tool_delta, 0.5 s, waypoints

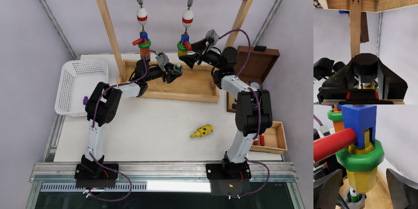R 114 653 653, -88 -18 45, 45 1 89, 72. L 88 770 638, 95 -5 31, -31 1 95, 46. Camera 948, -2 87 50, 100 2 0

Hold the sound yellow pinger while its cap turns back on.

R500498503502500500500 L503502502502502500486
